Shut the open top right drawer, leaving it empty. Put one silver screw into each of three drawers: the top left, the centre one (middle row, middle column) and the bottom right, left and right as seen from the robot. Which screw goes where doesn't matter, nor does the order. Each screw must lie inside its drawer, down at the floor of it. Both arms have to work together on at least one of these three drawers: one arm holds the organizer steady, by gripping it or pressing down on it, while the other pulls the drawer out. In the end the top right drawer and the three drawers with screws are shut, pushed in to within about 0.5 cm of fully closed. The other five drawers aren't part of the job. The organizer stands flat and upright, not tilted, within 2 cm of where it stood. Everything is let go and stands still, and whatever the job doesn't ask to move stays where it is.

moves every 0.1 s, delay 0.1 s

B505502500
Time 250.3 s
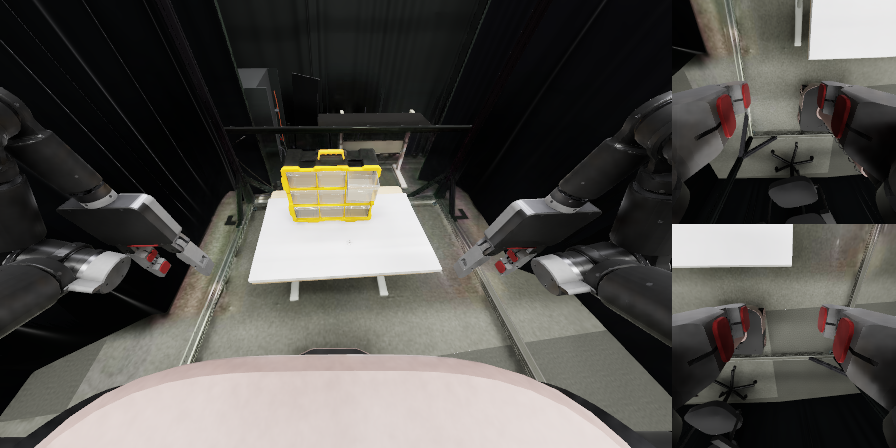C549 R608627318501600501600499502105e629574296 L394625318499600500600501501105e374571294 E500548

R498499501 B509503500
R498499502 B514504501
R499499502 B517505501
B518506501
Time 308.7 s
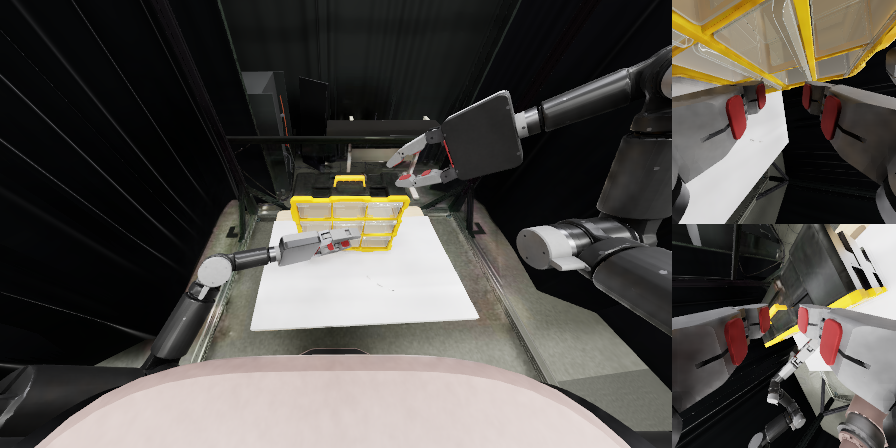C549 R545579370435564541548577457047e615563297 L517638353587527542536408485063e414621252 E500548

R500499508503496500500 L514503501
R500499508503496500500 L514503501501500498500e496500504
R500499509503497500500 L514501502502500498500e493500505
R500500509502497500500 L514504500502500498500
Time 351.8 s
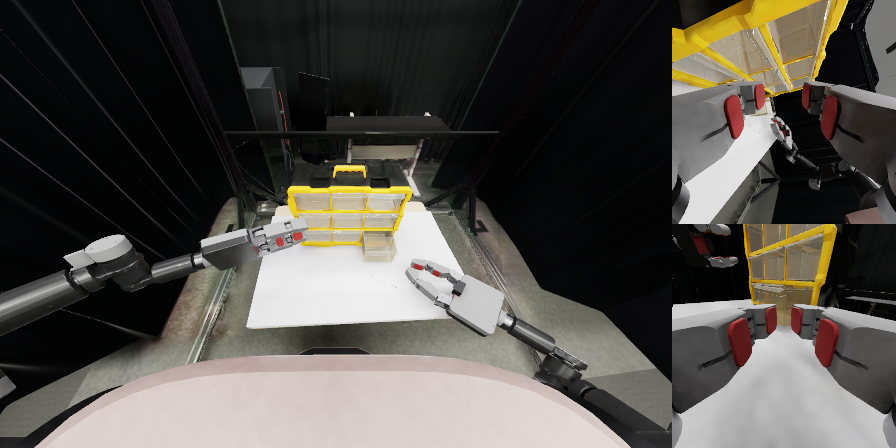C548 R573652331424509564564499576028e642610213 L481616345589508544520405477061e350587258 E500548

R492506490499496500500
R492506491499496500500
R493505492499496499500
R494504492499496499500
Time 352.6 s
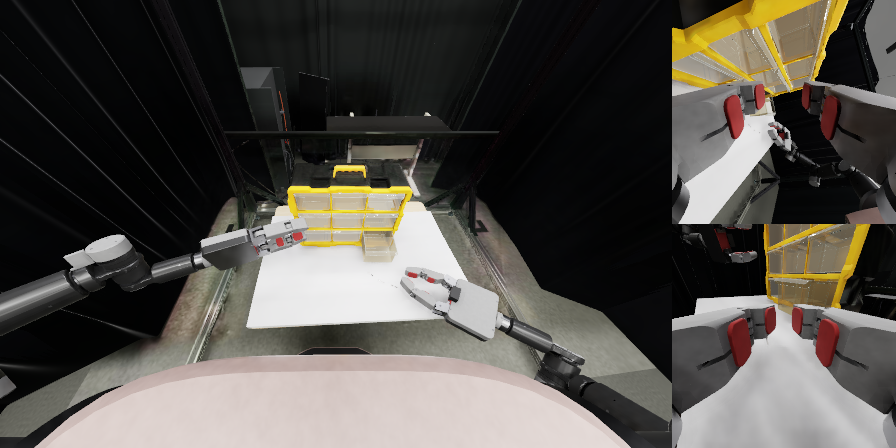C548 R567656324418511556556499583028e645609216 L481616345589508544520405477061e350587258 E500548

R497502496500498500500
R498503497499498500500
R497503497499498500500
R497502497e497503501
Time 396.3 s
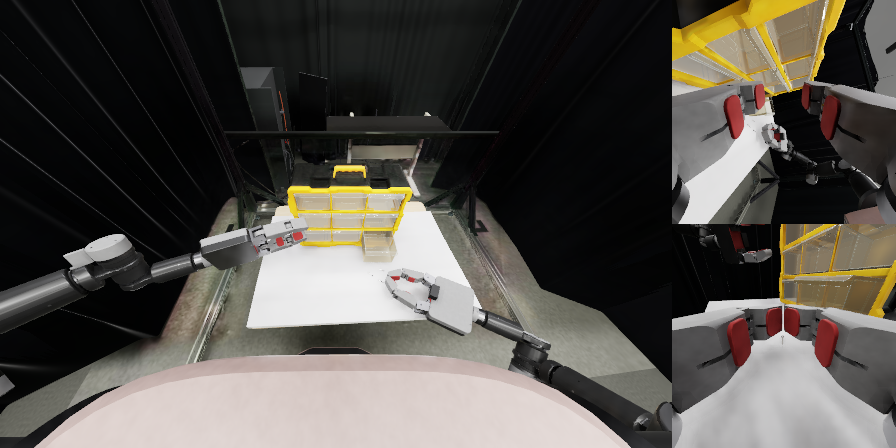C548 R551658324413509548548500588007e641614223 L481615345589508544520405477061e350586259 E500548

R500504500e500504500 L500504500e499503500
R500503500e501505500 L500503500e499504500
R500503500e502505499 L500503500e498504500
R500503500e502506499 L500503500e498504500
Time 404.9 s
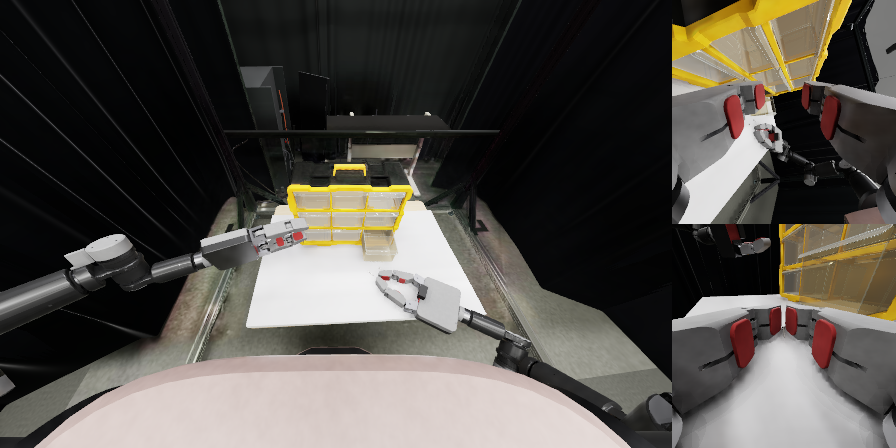C549 R541664329412508547547502588018e632619231 L477616346588508546521405478061e348587257 E500548

hold
hold
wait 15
R500501499500500500496
hold
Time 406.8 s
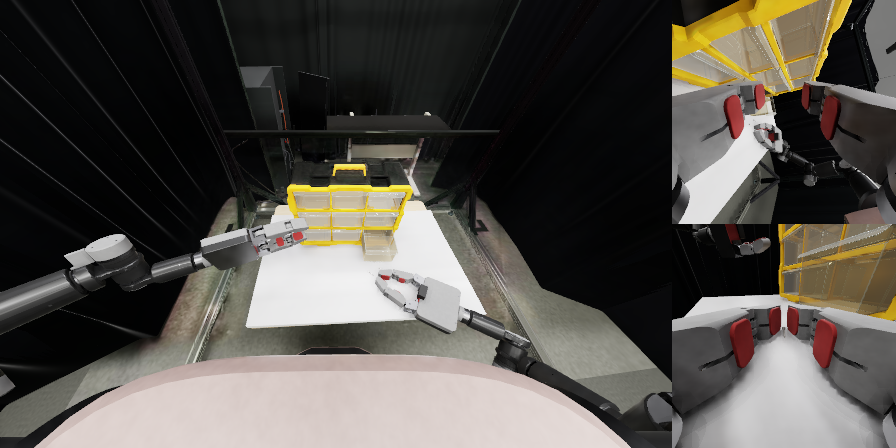C549 R541664329412508547547502588016e631619231 L477616346588508546521405478061e348587257 E500548

hold
hold
hold
hold
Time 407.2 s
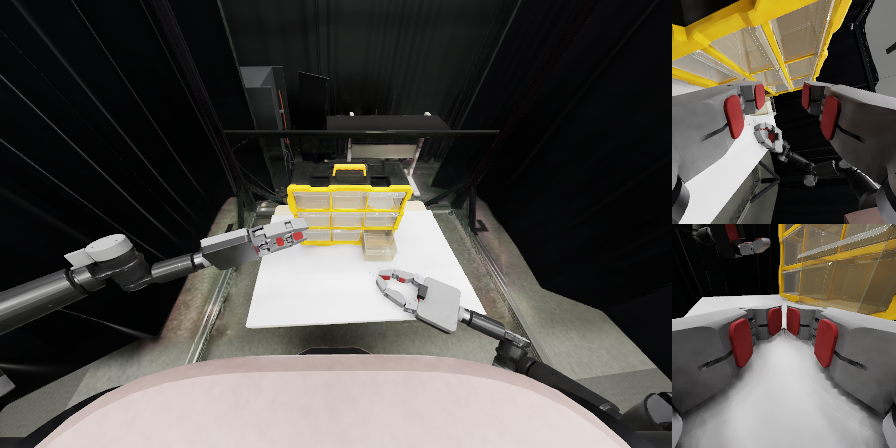C549 R541664329412508547547502588013e631619231 L477616346588508546521405478061e348587257 E500548

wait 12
R500501501500500500495
R500501500500500500495
hold
hold
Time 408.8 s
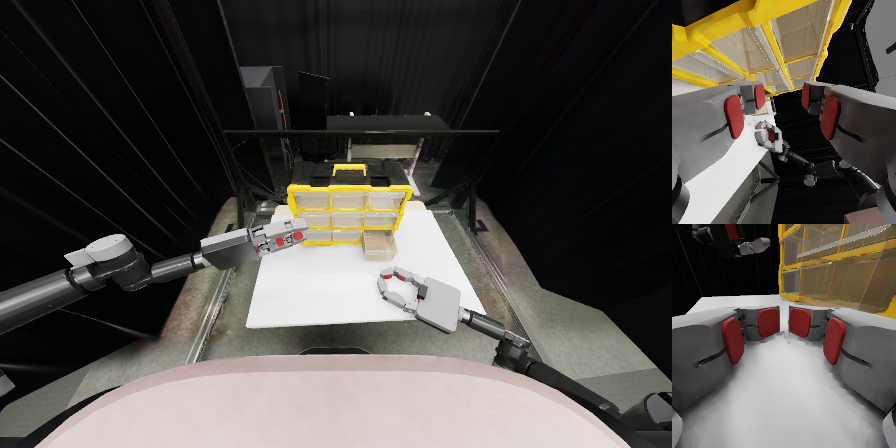C549 R541664329412508547547502588005e631619231 L477616346588508546521405478061e348587257 E500548

hold
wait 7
R500499500500500500509
R500498500500500500509
R500499500500500500510
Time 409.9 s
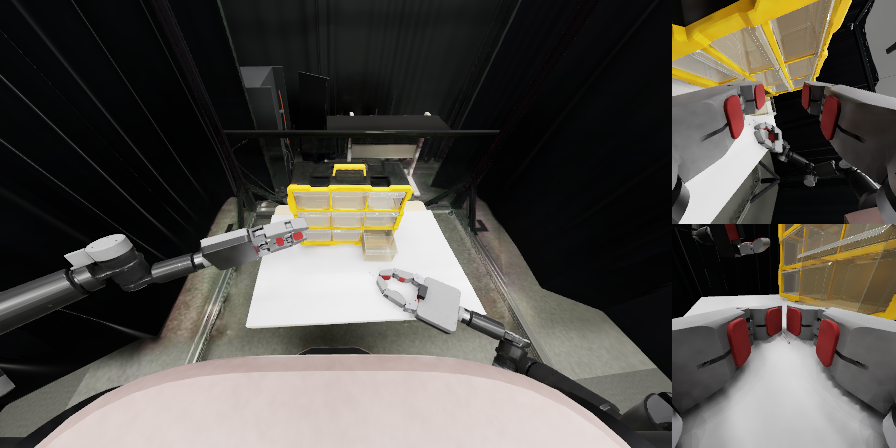C549 R541664329412508547547501588012e631619231 L477616346588508546521405478061e348587257 E500548

R500499500500500500507
R500498500500500500510
R500498500500500500507
R501499500
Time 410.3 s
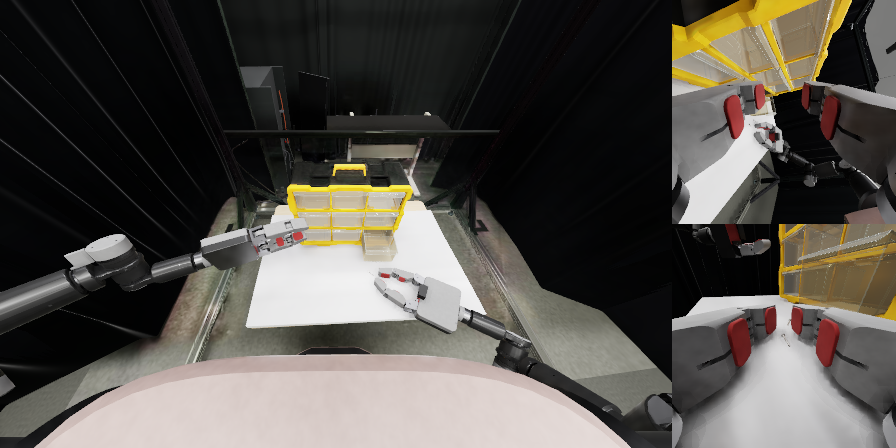C549 R541663329412508547547501588027e631619230 L477616346588508546521405478061e348587257 E500548

R503500500
R503501499
R502501499
R502500500
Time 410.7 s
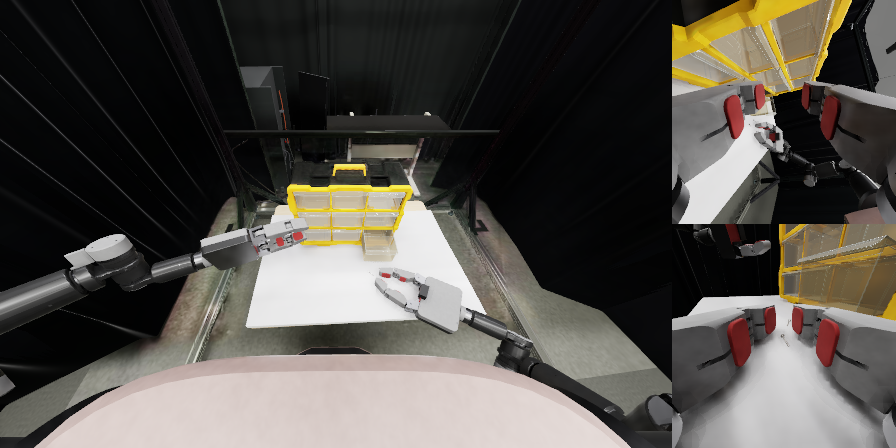C549 R542663329412508547547501588028e632619230 L477616346588508546521405478061e348587257 E500548

R502500500
R502501499
R503501499
R503501500
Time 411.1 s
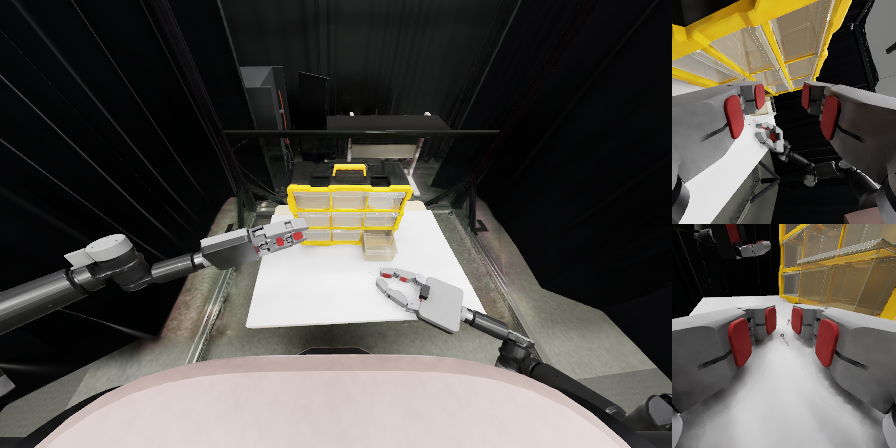C549 R543663328412508547547501588027e632619230 L477616346588508546521405478061e348587257 E500548

R502501500
R502500500
R502500500
R502501499
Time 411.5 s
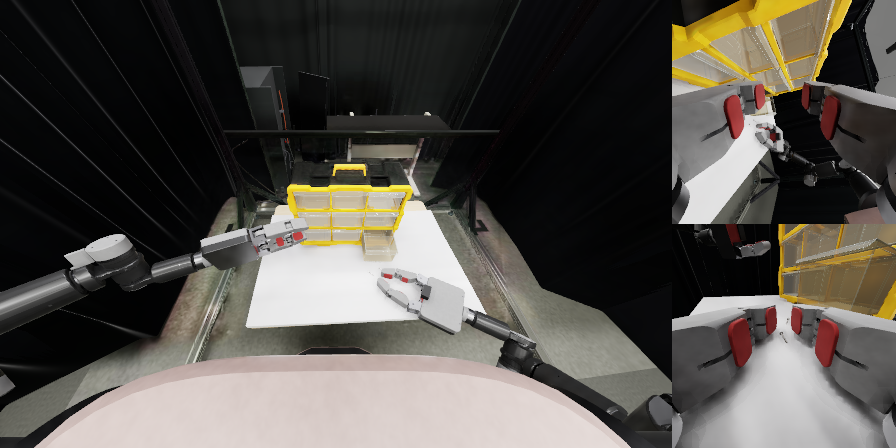C549 R544663328412508547547501588028e632619230 L477616346588508546521405478061e348587257 E500548

R502501499
hold
Re496502498
Re496502498
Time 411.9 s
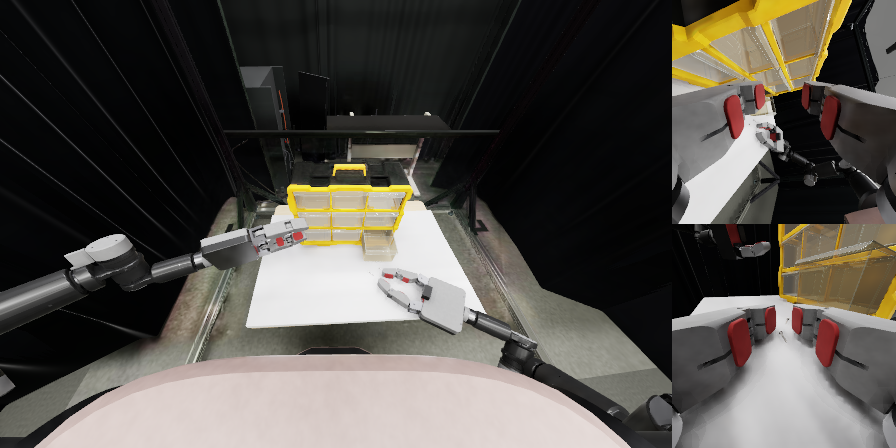C549 R545663328412508547547501588027e633618230 L477616346588508546521405478061e348587257 E500548

hold
hold
hold
hold
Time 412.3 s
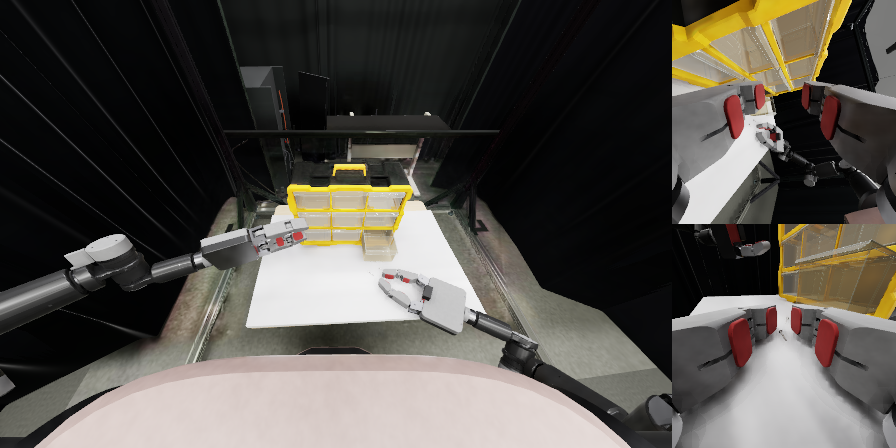C549 R545663328412508547547501588027e632619230 L477616346588508546521405478061e348587257 E500548

hold
hold
hold
hold
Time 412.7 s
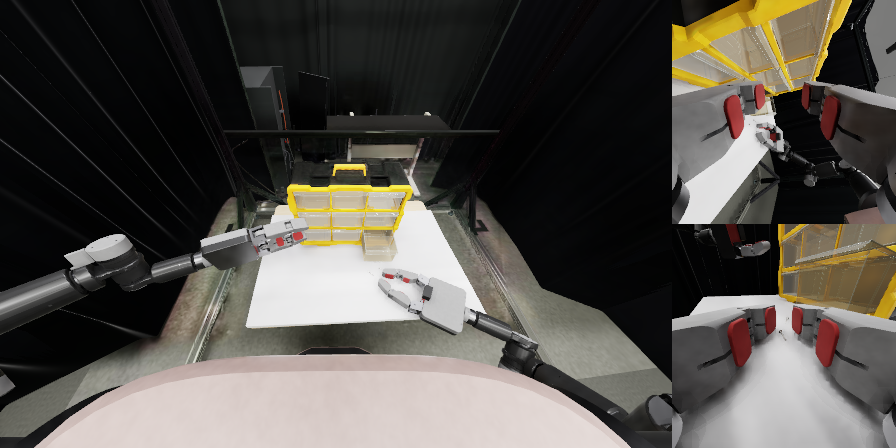C549 R545663328412508547547501588029e632619230 L477616346588508546521405478061e348587257 E500548

hold
hold
hold
hold
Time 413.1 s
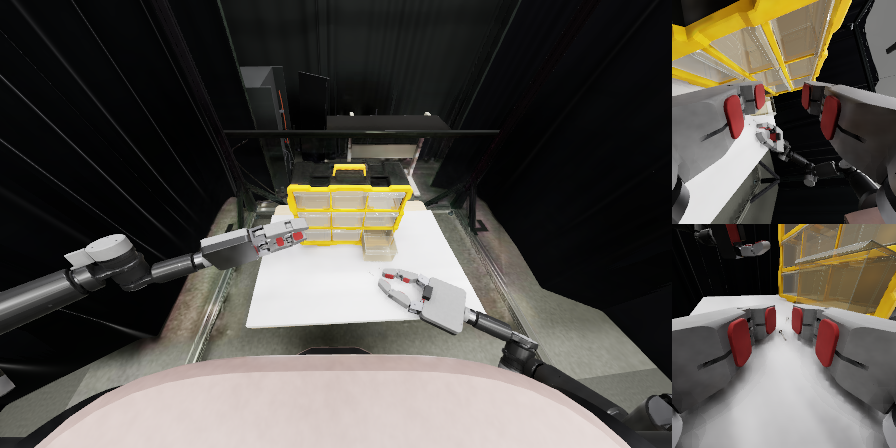C549 R545663328412508547547501588027e632619230 L477616346588508546521405478061e348587257 E500548

hold
hold
hold
hold
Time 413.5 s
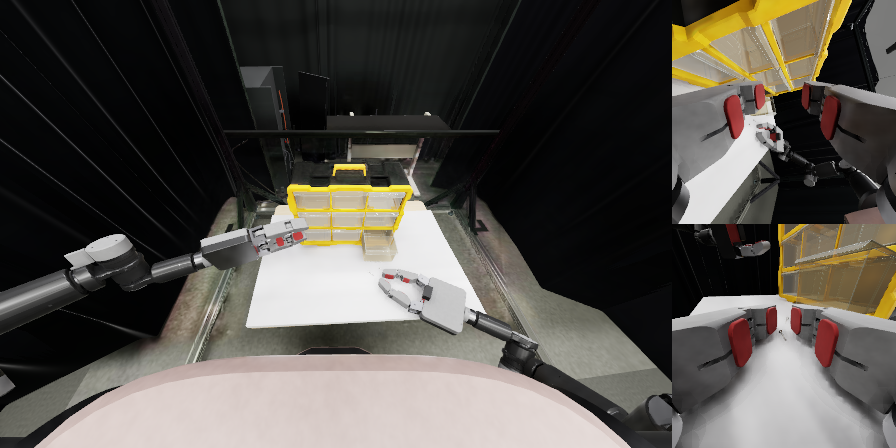C549 R545663328412508547547501588027e632619230 L477616346588508546521405478061e348587257 E500548

hold
hold
hold
hold
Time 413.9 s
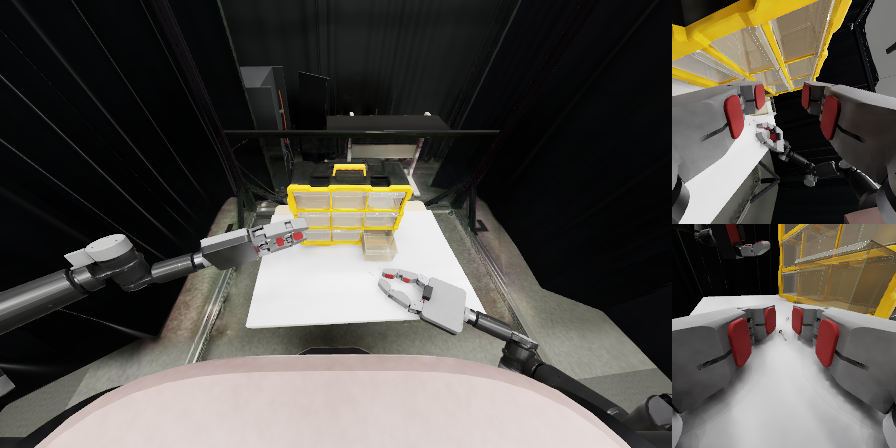C549 R545663328412508547547501588028e632619230 L477616346588508546521405478061e348587257 E500548

hold
hold
hold
hold
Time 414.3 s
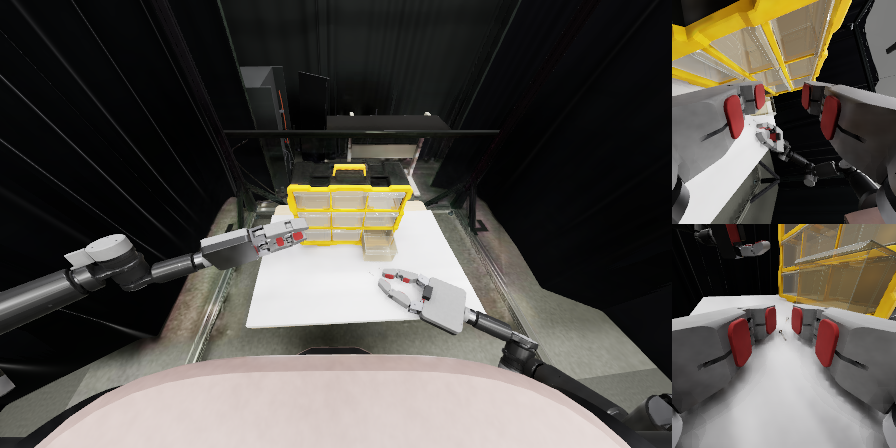C549 R545663328412508547547501588027e632619230 L477616346588508546521405478061e348587257 E500548

hold
hold
hold
hold
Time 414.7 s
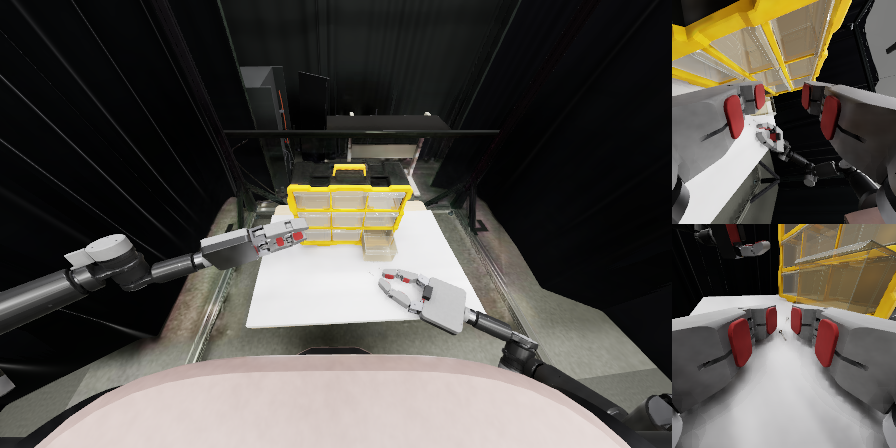C549 R545663328412508547547501588027e632619230 L477616346588508546521405478061e348587257 E500548

hold
hold
hold
hold
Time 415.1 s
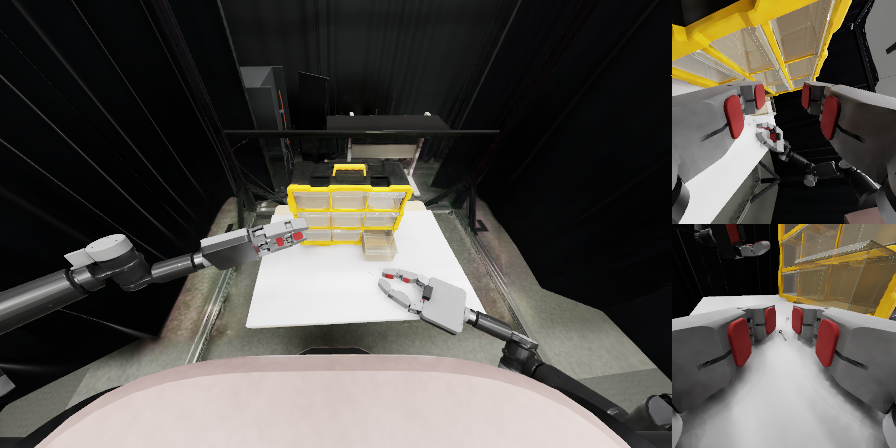C549 R545663328412508547547501588028e632619230 L477616346588508546521405478061e348587257 E500548

hold
hold
hold
hold
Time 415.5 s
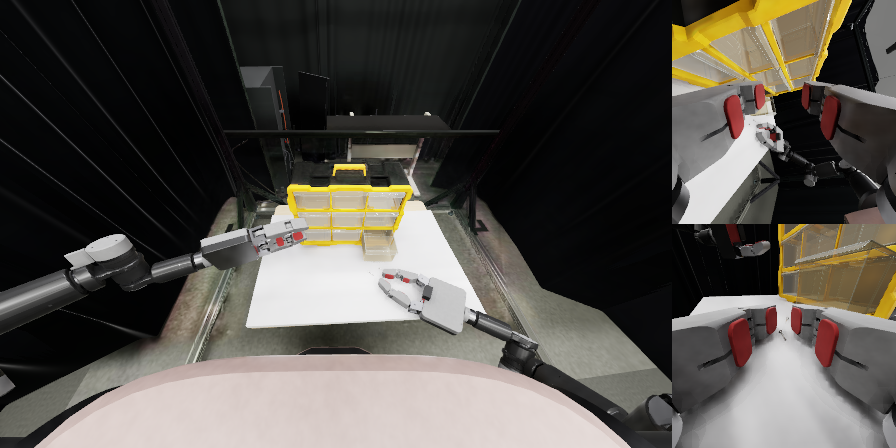C549 R545663328412508547547501588027e632619230 L477616346588508546521405478061e348587257 E500548

hold
hold
hold
hold
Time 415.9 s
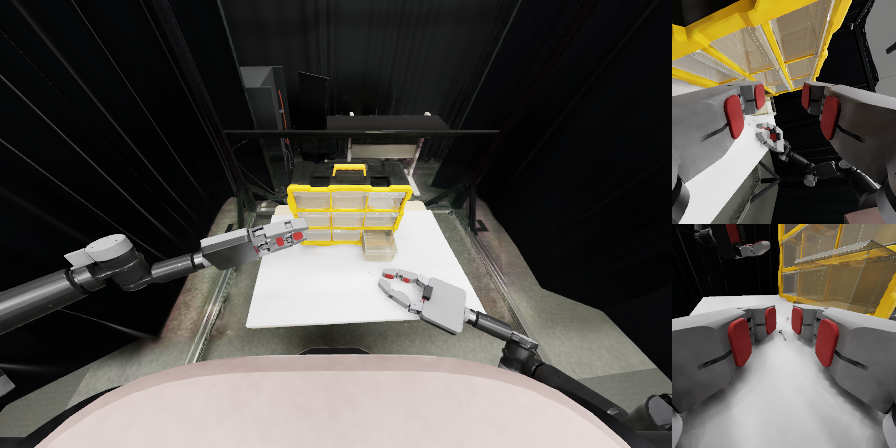C549 R545663328412508547547501588028e632619230 L477616346588508546521405478061e348587257 E500548

hold
hold
hold
hold
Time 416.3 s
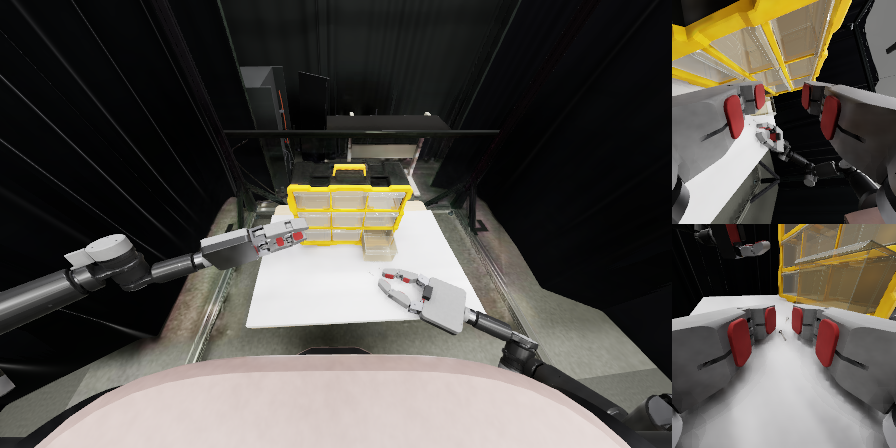C549 R545663328412508547547501588027e632619230 L477616346588508546521405478061e348587257 E500548

hold
hold
hold
hold
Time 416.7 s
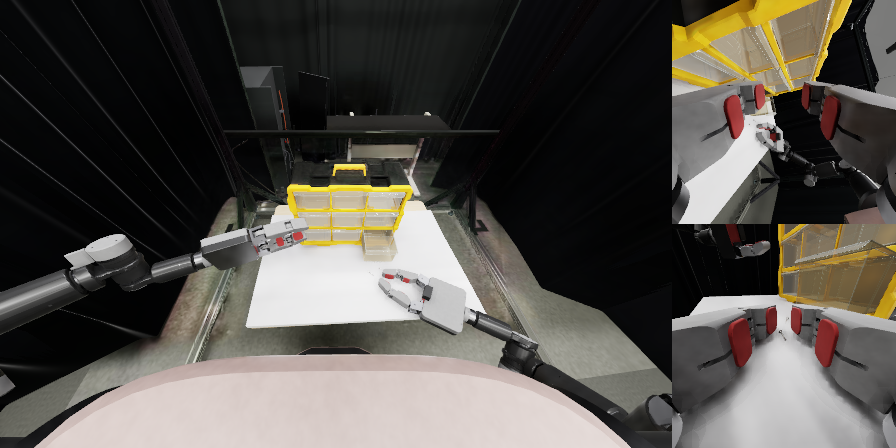C549 R545663328412508547547501588027e632619230 L477616346588508546521405478061e348587257 E500548

hold
hold
hold
hold
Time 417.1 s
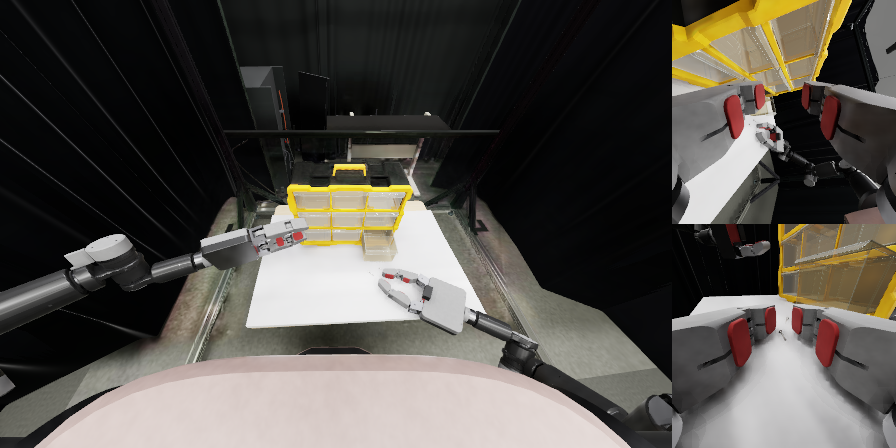C549 R545663328412508547547501588029e632619230 L477616346588508546521405478061e348587257 E500548

hold
hold
hold
hold
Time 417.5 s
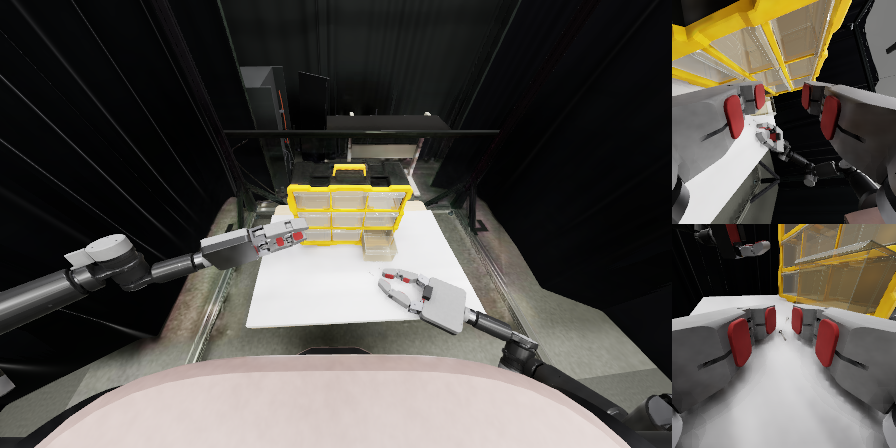C549 R545663328412508547547501588027e632619230 L477616346588508546521405478061e348587257 E500548

hold
R501501499
R503501498
R503501498
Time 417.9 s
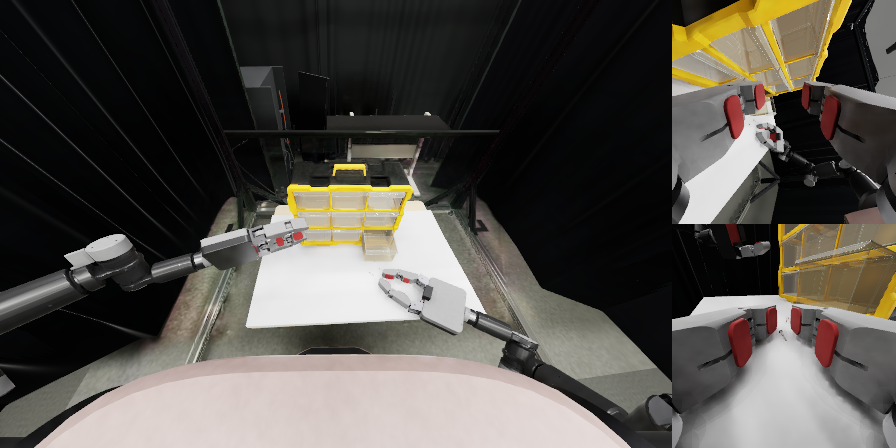C549 R545663328412508547547501588027e632619230 L477616346588508546521405478061e348587257 E500548

R503501498
R503500498
R502500498
R501502499
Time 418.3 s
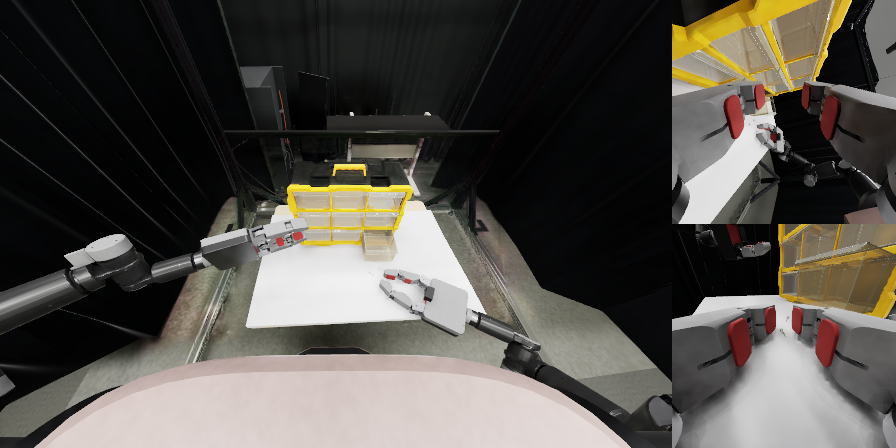C549 R546663327412508547547501588028e632618229 L477616346588508546521405478061e348587257 E500548

R500503500
R500503500
R500502500
R500502501
